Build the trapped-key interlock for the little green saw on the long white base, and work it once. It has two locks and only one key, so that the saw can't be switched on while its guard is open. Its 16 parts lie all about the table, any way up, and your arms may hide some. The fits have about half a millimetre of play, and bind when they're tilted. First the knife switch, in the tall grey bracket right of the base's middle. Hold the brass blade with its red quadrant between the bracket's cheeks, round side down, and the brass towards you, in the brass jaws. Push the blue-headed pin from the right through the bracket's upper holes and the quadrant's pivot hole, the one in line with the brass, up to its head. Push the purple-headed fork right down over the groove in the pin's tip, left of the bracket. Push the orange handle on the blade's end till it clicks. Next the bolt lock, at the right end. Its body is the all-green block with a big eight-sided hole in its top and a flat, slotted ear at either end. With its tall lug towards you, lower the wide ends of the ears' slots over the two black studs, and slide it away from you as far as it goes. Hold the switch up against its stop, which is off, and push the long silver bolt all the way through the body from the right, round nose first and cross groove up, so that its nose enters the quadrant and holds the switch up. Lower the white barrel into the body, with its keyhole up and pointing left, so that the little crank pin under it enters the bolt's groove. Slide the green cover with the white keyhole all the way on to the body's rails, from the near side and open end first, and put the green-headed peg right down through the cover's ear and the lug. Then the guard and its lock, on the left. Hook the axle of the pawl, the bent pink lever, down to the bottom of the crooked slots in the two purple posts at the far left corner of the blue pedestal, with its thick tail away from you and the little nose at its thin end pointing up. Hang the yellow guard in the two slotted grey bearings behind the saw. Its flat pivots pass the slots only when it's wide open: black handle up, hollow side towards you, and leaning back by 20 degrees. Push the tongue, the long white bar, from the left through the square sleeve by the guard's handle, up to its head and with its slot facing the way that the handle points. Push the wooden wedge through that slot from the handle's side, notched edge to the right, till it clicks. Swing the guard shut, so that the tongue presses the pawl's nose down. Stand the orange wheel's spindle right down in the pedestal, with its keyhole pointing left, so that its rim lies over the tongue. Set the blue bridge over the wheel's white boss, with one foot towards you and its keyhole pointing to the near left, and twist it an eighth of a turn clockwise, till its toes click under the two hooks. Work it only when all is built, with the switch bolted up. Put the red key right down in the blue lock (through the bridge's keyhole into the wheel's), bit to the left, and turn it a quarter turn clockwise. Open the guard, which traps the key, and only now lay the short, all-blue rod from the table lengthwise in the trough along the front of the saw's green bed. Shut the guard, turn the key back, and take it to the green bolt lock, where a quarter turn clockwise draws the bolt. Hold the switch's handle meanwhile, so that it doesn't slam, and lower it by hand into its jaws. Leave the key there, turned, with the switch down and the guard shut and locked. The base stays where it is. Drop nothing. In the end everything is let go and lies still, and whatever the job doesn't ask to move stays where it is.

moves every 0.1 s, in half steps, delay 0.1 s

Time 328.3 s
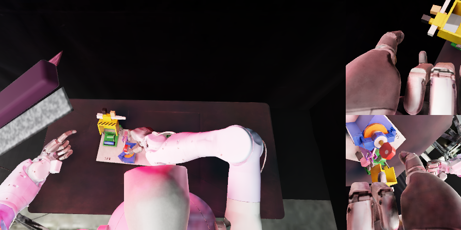C566 R455762326456589489503488401045e551675300 L390755339583487555487590541044e369693234

Re480474494 L488498536526530561495
Re479474493 L492498541526532561500
L497498544527534560500
L506498548526538557500
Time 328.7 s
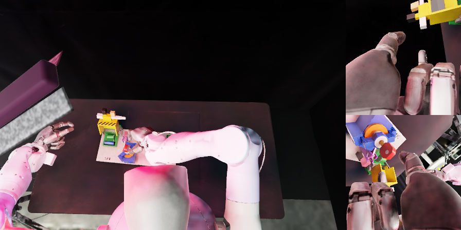C566 R455762326456589489502488401045e549672299 L388756346592520534462568563039e371694242

L512500549523540555500
L524502549521544554495e520516556
L532504546519546553495e526514559
Re488486496 L541510542514548550500
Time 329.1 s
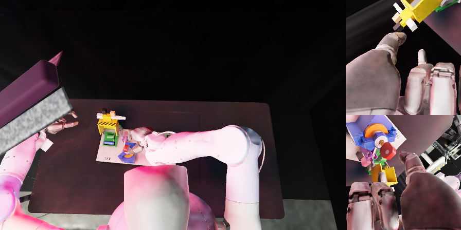C566 R455762327456589489502488401045e548672299 L391758356583555510463540584034e375696255

Re488486496 L549508544511552549500
L561506539503554547500
L569506532498554546500
L573498525493552548500
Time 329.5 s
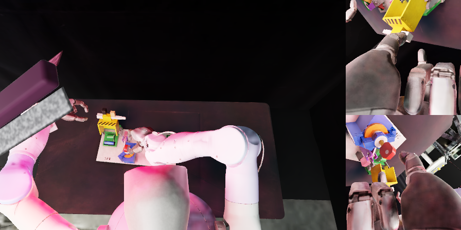C566 R455762327456589489502488401045e547671299 L401760364555582485486527595033e384694270

L578492519485548551500
L550492513490526527500
L520498504500508504500
L503504499
